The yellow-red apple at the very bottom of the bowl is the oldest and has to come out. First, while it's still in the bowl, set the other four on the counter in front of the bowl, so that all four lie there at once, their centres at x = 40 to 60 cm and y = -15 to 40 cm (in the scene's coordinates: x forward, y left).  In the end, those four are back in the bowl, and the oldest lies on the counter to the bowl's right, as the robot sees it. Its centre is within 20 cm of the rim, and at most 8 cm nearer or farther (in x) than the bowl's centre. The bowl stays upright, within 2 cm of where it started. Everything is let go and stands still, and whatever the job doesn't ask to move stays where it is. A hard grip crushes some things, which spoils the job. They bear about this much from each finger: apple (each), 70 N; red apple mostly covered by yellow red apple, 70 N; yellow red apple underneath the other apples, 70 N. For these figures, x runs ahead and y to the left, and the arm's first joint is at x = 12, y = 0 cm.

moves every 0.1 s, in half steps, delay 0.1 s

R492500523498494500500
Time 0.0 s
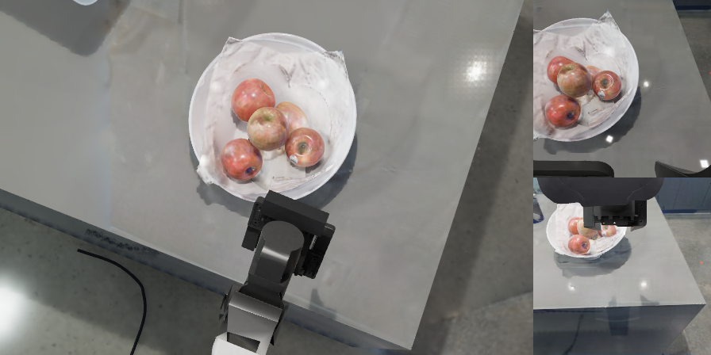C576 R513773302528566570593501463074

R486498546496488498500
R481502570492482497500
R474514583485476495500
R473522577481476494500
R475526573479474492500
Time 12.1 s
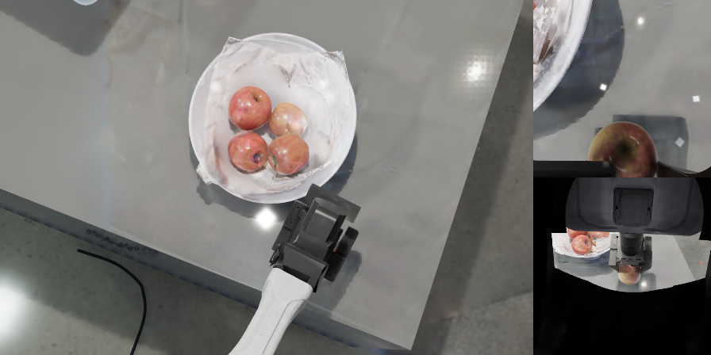C576 R523816299519591538589500454071

R502500496
R500500496
R500500496
R500500496
R500500496
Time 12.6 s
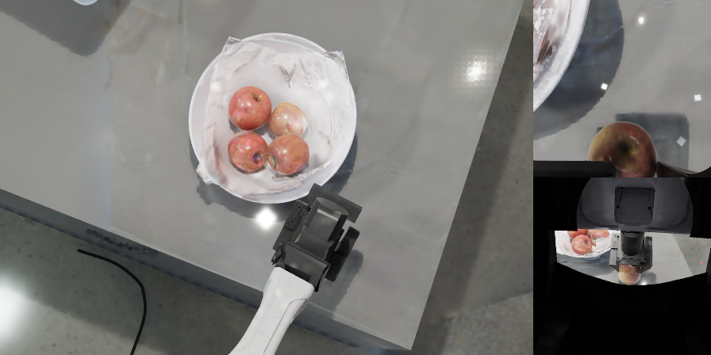C576 R523816299518591537588501453071

R500500496
R500500496
R500500496
R500500496
hold
R500500496498500500514
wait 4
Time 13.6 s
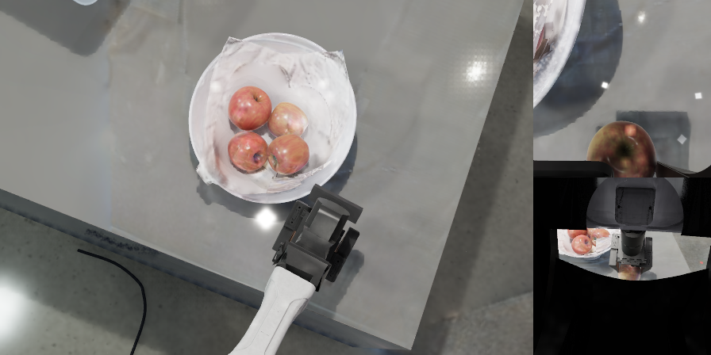C576 R523816299518591536588502453074

R500496504
R498470502502496498500
R496446500504494498500
R493410513506482497500
R488382525510468499500
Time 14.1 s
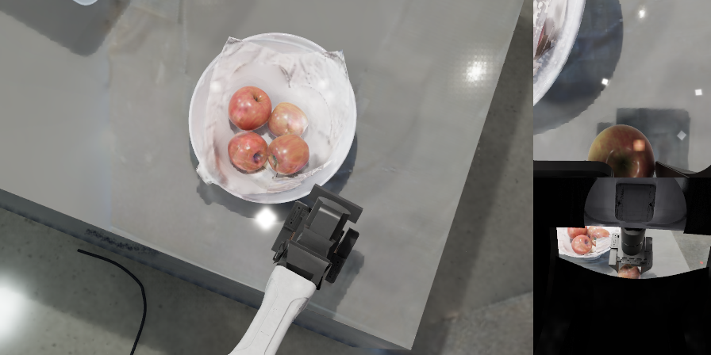C576 R523813298516592534589502454074

R484376544514458501500
R477386552512450503500
R471418555507446507500
R466446560501444510500
R462472566497444512500
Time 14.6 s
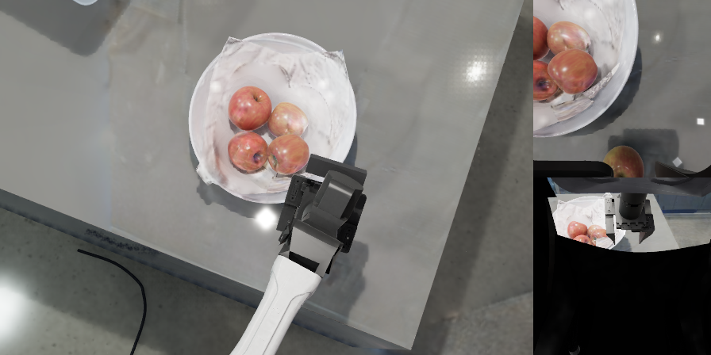C576 R524790312508588547597504476074

R460478568497444512500
R467484549499456508500
R469492551501460508500
R469498549501462508500
R471500559501464508500
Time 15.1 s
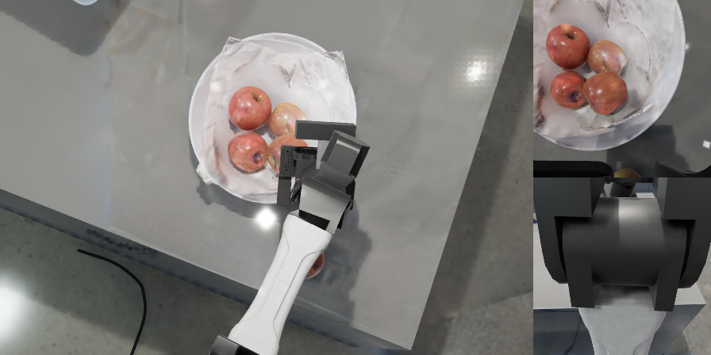C576 R520787325492588547600509501074

R474504541501472506500
R475510529501478506500
R476512520500482504500
R481512528502484504500
R481512530502484502500
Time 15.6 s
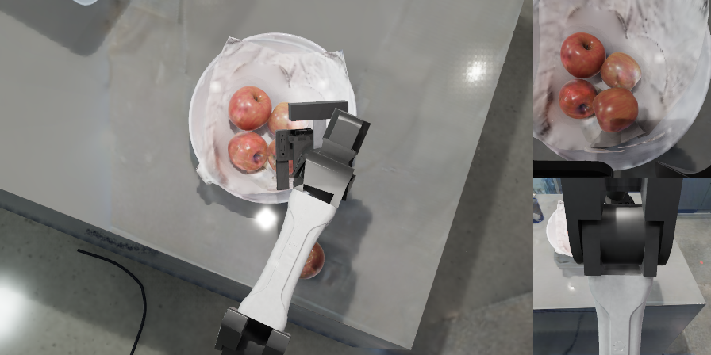C576 R518790332484588545599512511074

R480510526502486502500
R482508520502488502500
R484508518504490502500
R486510517504492502500
R486514519504492500500
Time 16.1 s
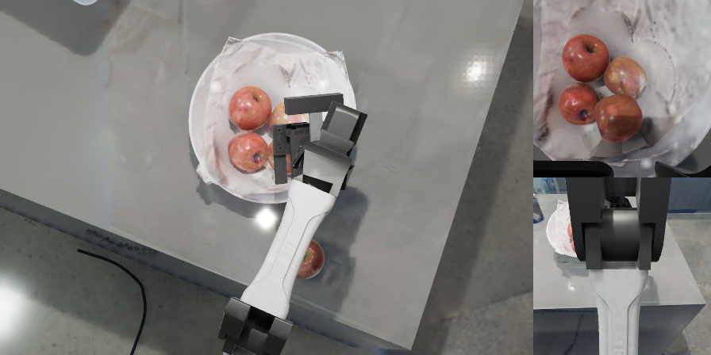C576 R517792334482588544598513514074

R488514519504492500500
R488514517504492500500
R489512515504492502500
R491510513502494502500
R491510511502494502500
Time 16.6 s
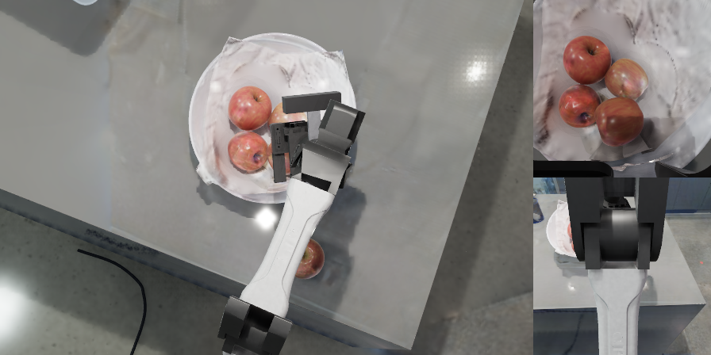C576 R516792335482588544598512516074

R491508511502494500500
R491504511504494500500
R493502509
R496502504
hold
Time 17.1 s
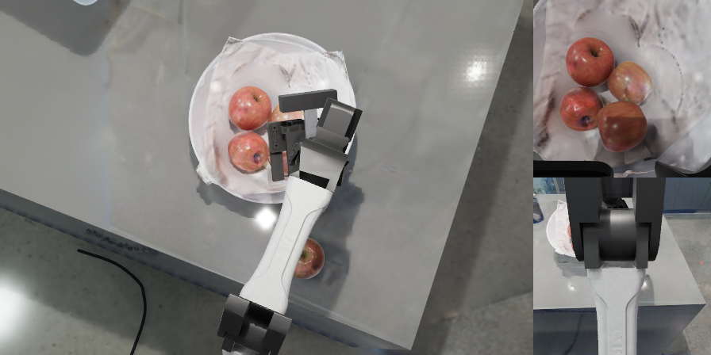C576 R515794337480587545597513518074

hold
hold
hold
hold
R502496498
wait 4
R497518510
R494534521
R496538522
R493542527
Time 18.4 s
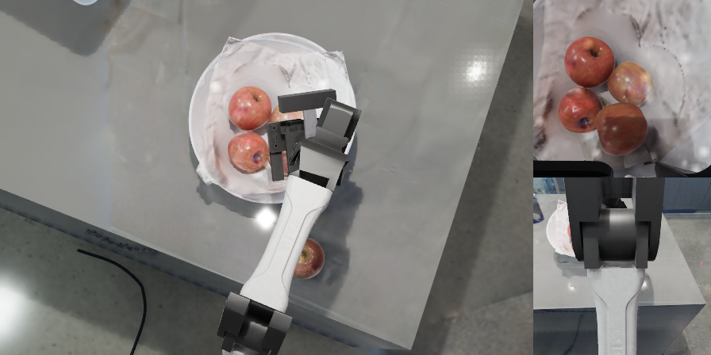C576 R515796338480587545597512519074

R493542529
R495544527
R496538520
R498536516
R497532514
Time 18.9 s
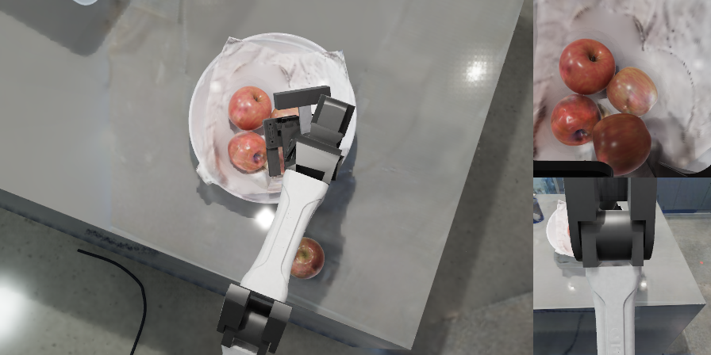C576 R514801341479587546597512521074

R497532514
R497534514
R497534514
R497534512496504500500
R497530510496504500500
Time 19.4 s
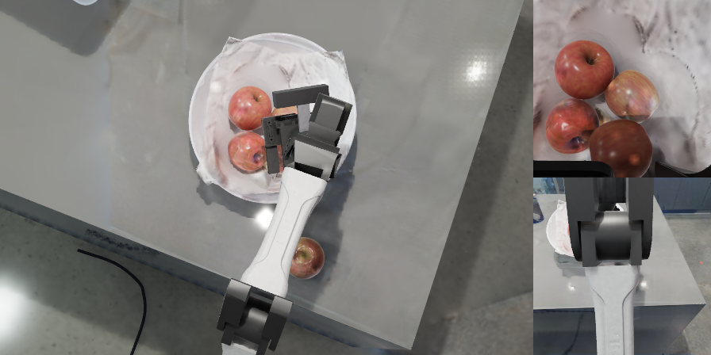C576 R513804343479586546597512521074

R499524506
R500520504
R500520502496504498500
R500520502496504498500
R500520502496504500500
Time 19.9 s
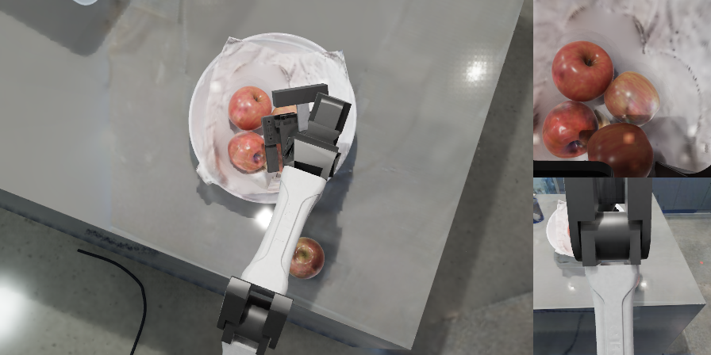C576 R513805344480586546597512520074

R500516502
R500510502
R502506500
hold
hold
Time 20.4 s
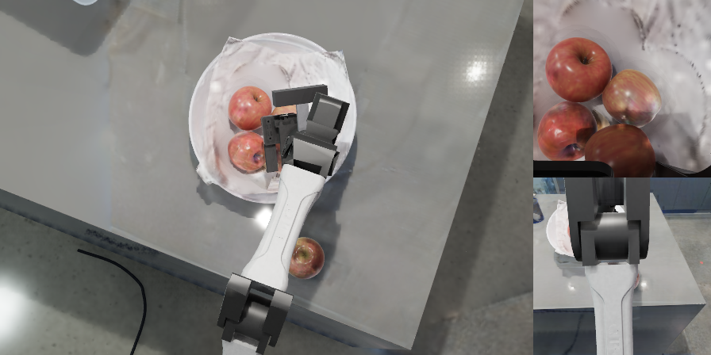C576 R513807344480587545597513519074

hold
R502500500500500498480
R502500500500500498480
R502500500500500498483
R502500502500500498484
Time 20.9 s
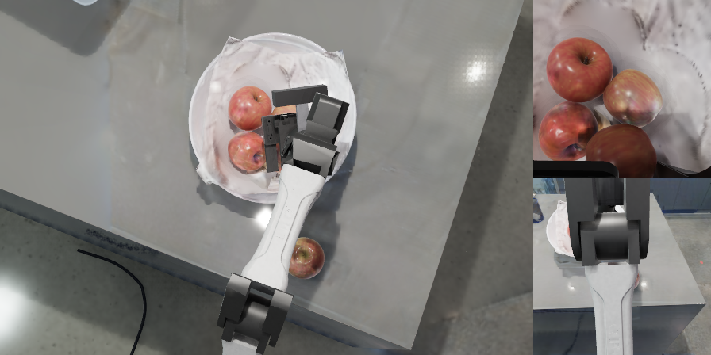C576 R512807344480587545597513519071

R502500502500500498484
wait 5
R502470500504502502490
R502440500508502503490
R500396496518506504490
R491356493527510507490
R482330478533514507490
R484340479533512507490
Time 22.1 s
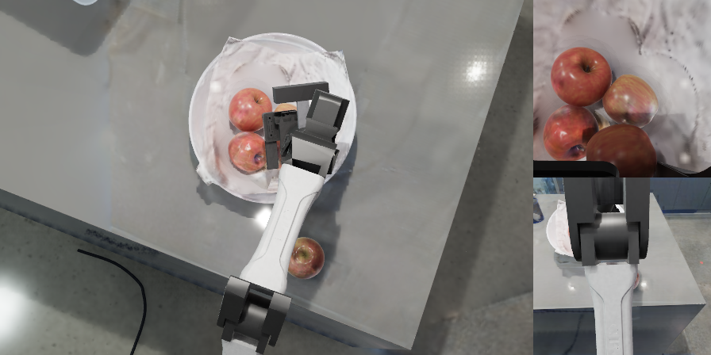C576 R513801344482586547598513515071

R479318472539514504490
R482362476531510505490
R469380451525512506490
R461388427524514504490
R453412410522516502490
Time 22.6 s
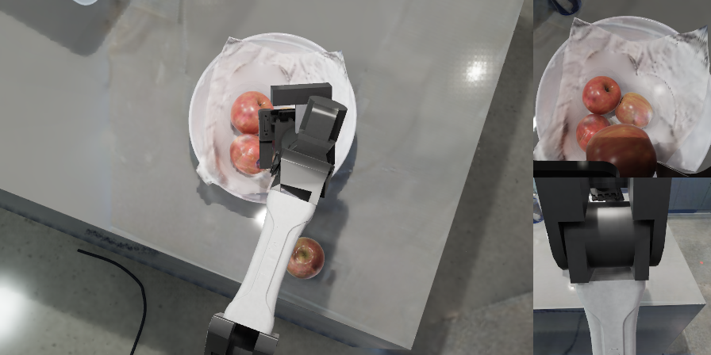C576 R510782337487580558599511508071

R451420412528516497490
R453432426532514495490
R456462442532512495490
R461488449530512495490
R467504453528512495490
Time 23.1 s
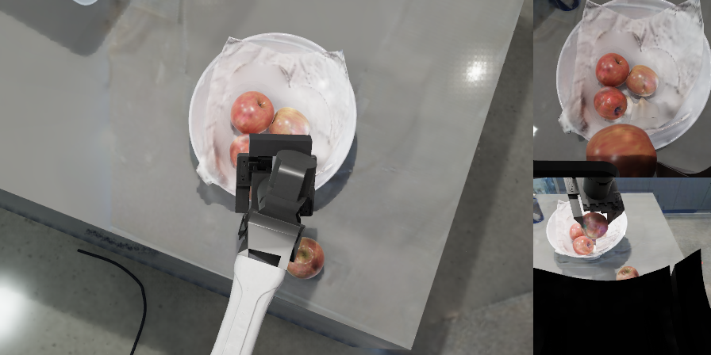C576 R502780318495578563600507498071

R472512462524512494490
R477514474526512494490
R480516482526512494490
R485496493524510496490
R490502499516510496490
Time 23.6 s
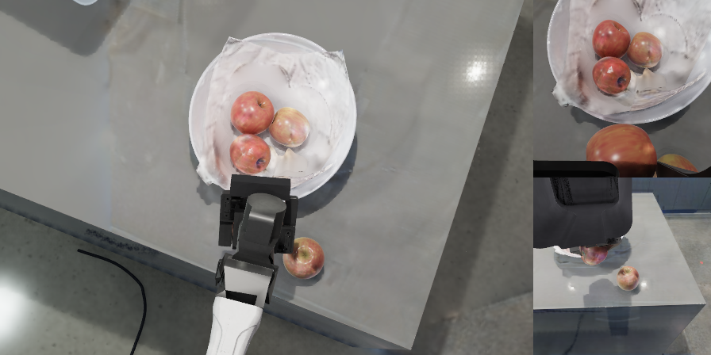C576 R497794307502579562600504491071

R490510505508510497490
R490530497502510498490
R487548491490510501490
R489556493484508504490
R492540499488506505490
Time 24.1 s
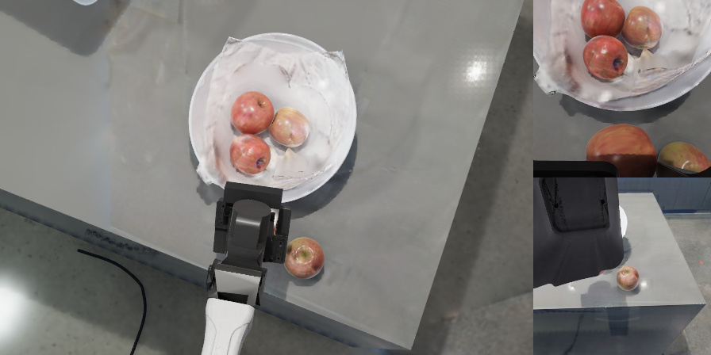C576 R496804305509583555599499485071

R494532499490504505490
R492522501492504505490
R490514501495502507490
R490512503497500506490
R490504503499500506490
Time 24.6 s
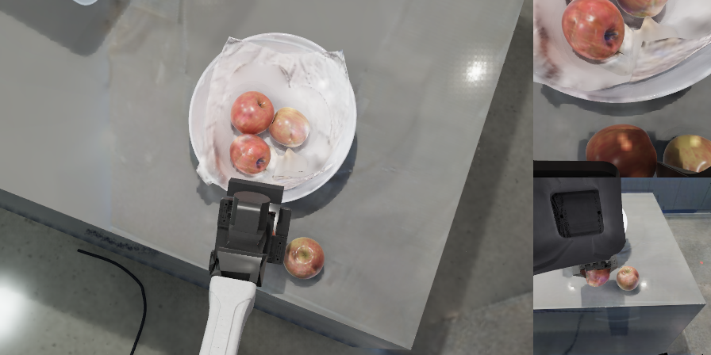C576 R496813304509588546598498483071

R490500505499498506490
R490500505499498506490
R491498507499498506490
R491492507501498506490
R491490509501498506490
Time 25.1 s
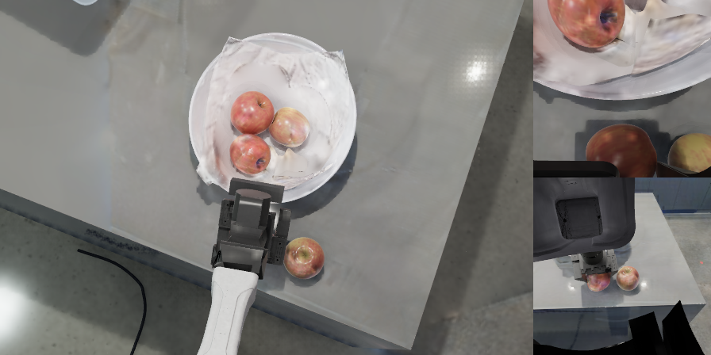C576 R496818304509591540598498483071

R491492507501498506490
R491492507501498506490
R490492505503498506490
R490492505503498506490
R490492505503498506490
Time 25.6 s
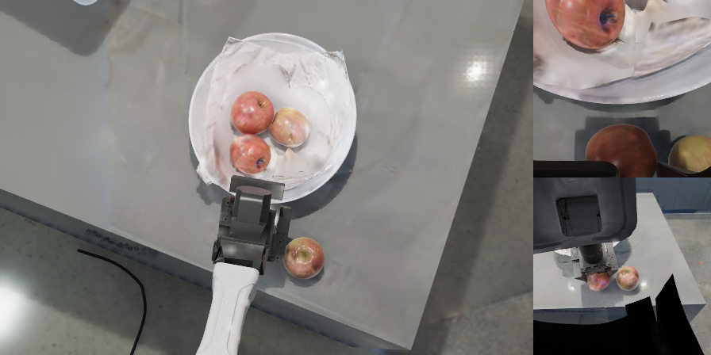C576 R496818304508592539598499483071

R490492505503498506490
R490492505503498506490
R490492503503498506490
R490492503
R492492503
R492492503
R496492502
R498494502
R500494504
R502494502
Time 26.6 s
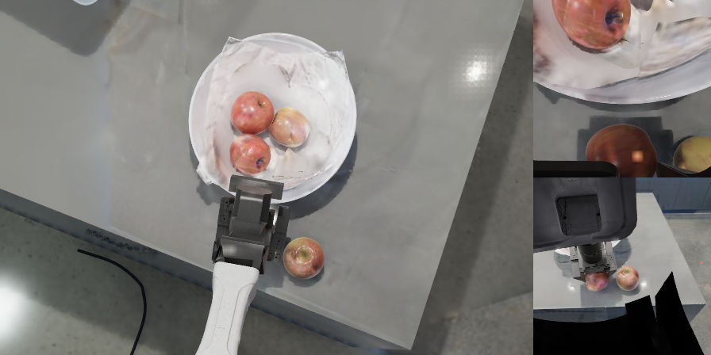C576 R495817304506592539599501483071

R502494502
R502496502
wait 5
R500498500502500500514
hold
hold
hold
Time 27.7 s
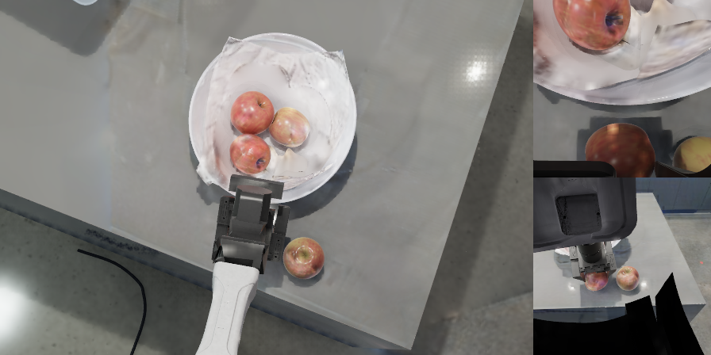C576 R495817305506592540599501483073

hold
hold
R500476496
R499448492
R496404496498496498500
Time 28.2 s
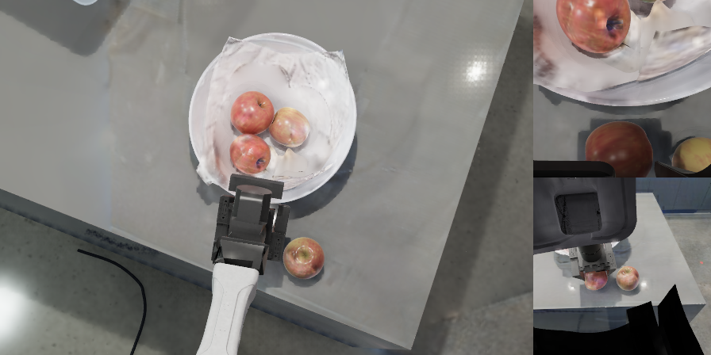C576 R495814305506591541599501483073

R494374501498494498500
R491366507494492497500
R488374503488490497500
R489394511480486498500
R490418523472486497500
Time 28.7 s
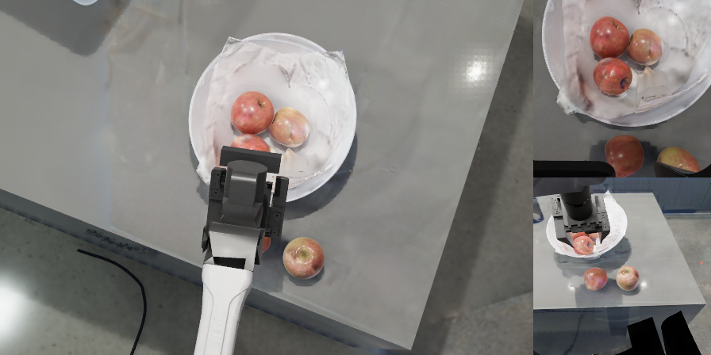C576 R494783314506585552599501486073

R493474535468486497500
R494516539466486497500
R497544536466488497500
R501572534470490497500
R503590534476492496500
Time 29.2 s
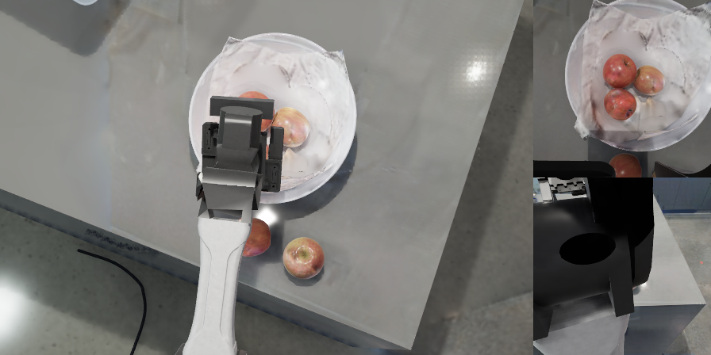C576 R493772328504587549600499493073

R503598528480492496500
R502588526484494498500
R505586528488494497500
R506580526490496497500
R506576524492496497500
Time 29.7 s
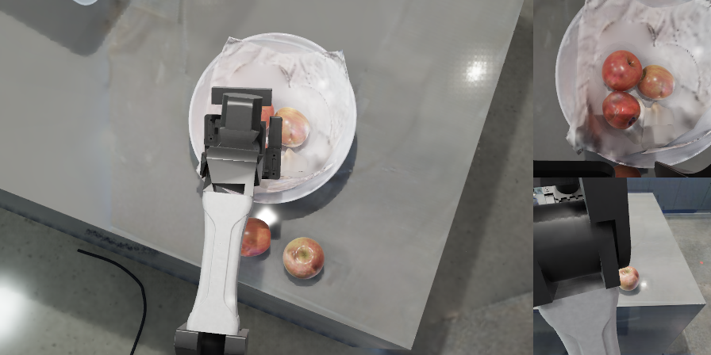C576 R493782333504590544600498496073

R506572522492496497500
R506568518490496497500
R505564514490496497500
R503562510490496497500
R503562506488496497500
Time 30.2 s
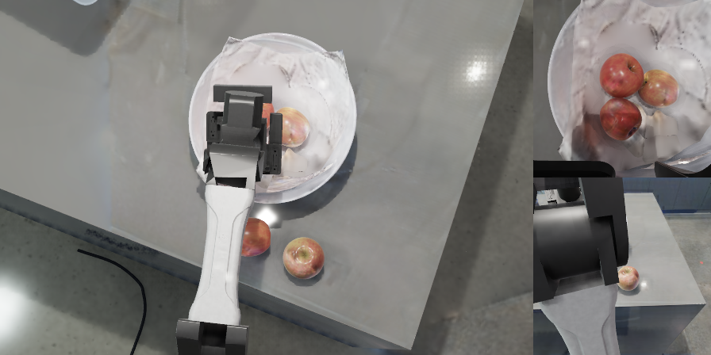C576 R493788337504589545600498496073

R503562506488496497500
R503560506488498497500
R504558502488498499500
R504554500488498499500
R504550498488498499500
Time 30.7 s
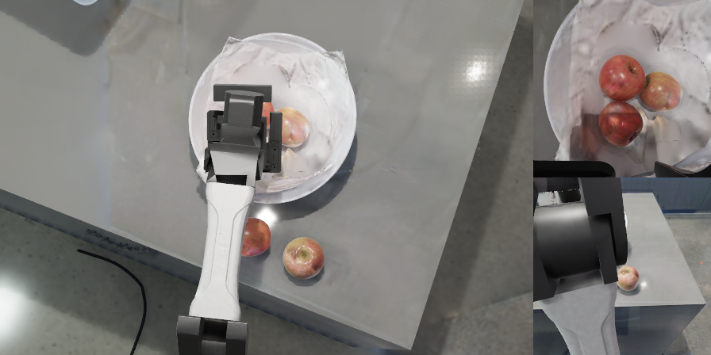C576 R493790338504589545600498497073

R504548496488498499500
R504548496486498497500
R503548494486498497500
R503542494488498499500
R501528494492498499500
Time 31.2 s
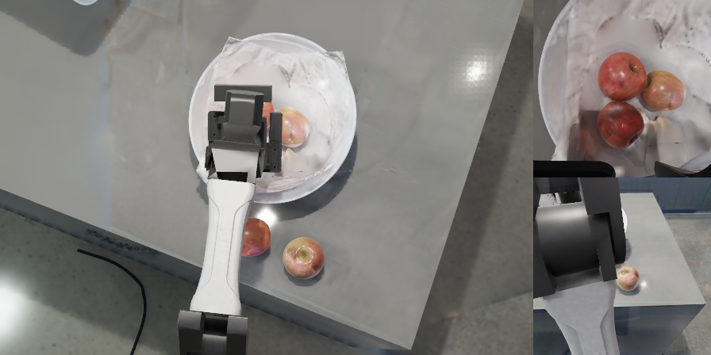C576 R493795338503591542600497497073

R502508496
R502496502
R502494502
R500494502
R500494502
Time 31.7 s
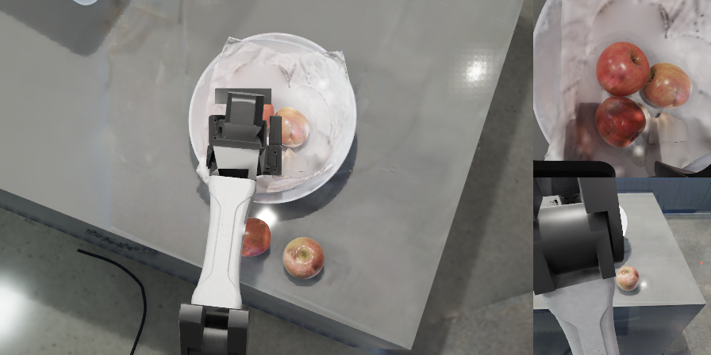C576 R494797337504592540600497498073

R500494502
R500494502
R500494502
R500494502
R500494502
R500494502
R501512510499490494500
R502528520499478490500
R501542528498470484500
R499556530496464482500
R497560528494462482500
R498558522494464482500
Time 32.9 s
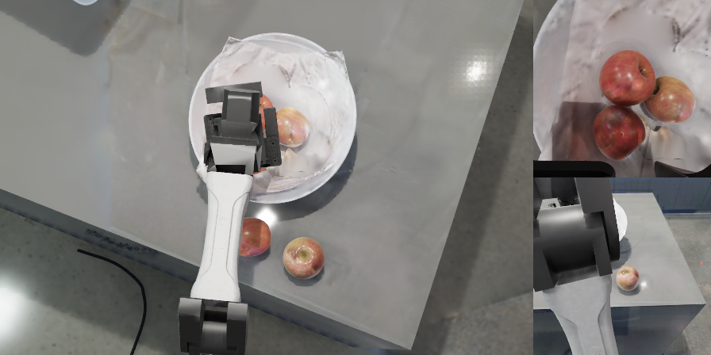C576 R493801342504591542598489514073

R501546514495472486500
R503542510495474486500
R503538510495476488500
R501540508493474487500
R498538504493482491500
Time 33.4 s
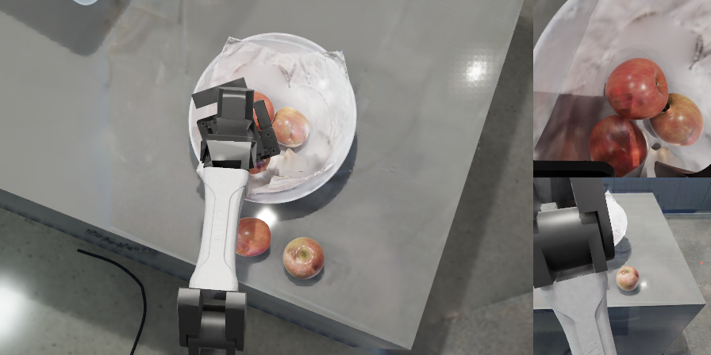C576 R493805345505590543594481529073

R498540500491488495500
R498540500492494497500
R500538500494496499500
R500536500494498499500
R500534498494498501500
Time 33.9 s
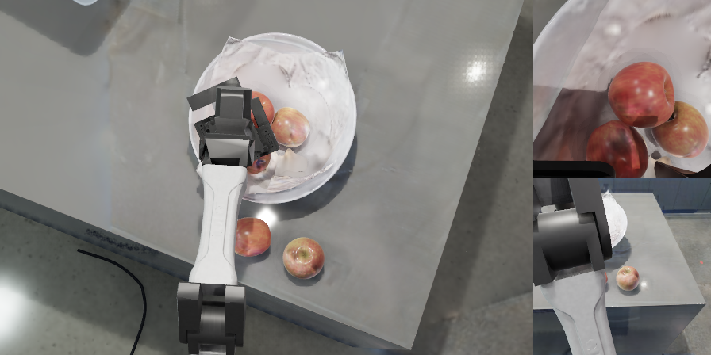C576 R493807346505590543592479534073

R500530496494498501500
R500530496494498501500
R499530494492498501500
R499530494492498501500
R499530494492498501500
R499530494492498501500
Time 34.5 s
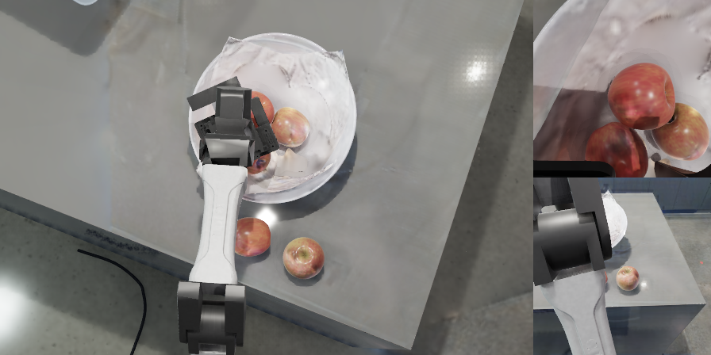C576 R493808347505590543592479534073

R499526494494500501500
R501520494
R502508496
hold
hold
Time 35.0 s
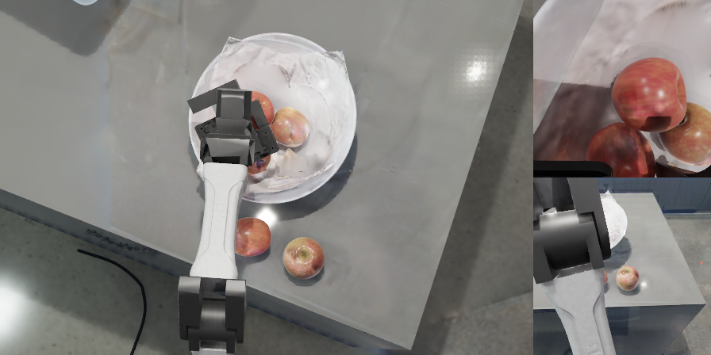C576 R493811346504591540591480535074

hold
R500498498500500500480
R500498498500500500480
R500498500500500500482
R500498500500500500483
R500498500500500500483
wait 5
R500468498502502500490
R498440498
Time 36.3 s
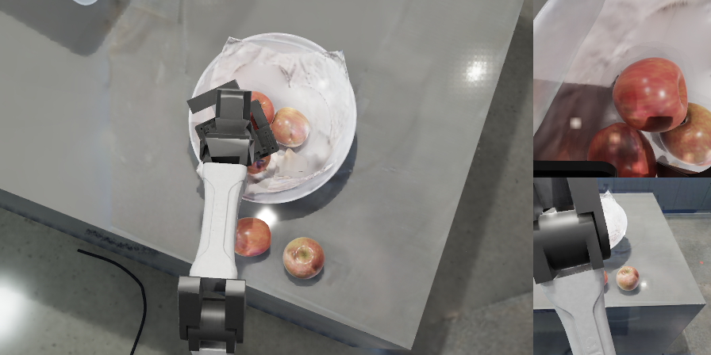C576 R493811346504591540591480536072

R493396493512508503490
R489358493523514506490
R480336482535518509490
R482350484535514507490
R474330478545516510490
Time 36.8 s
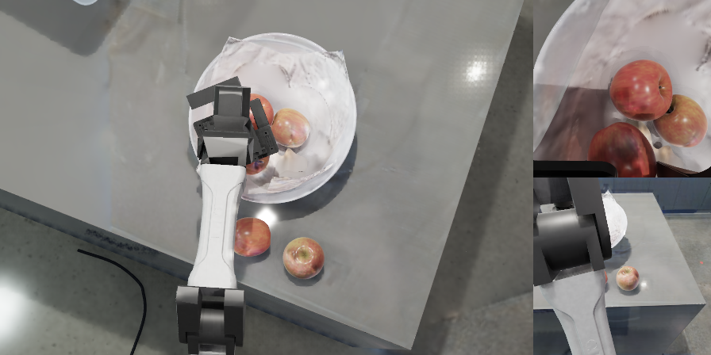C576 R492798343504590543594481529072

R460340462546516514490
R447352445546518518490
R438376440542514520490
R434392444542512522490
R439410452540510522490
